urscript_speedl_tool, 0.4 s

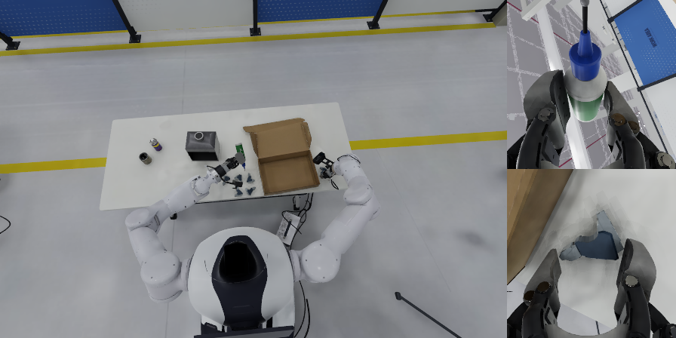R 403 1312 508, -20 96 20, 72 1 69, 61. L -70 1112 523, 79 -1 62, -32 85 42, 36. Camera 1335, -1 93 38, 100 1 0

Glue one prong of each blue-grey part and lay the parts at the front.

speedl(in_tool([-0.008, 0.001, 0.020, 0.00, 0.00, 0.00]), a=5) # right
rq_move(97) # right
speedl(in_tool([0.000, 0.000, 0.000, 0.00, 0.00, 0.00]), a=5) # left
rq_move(207) # left
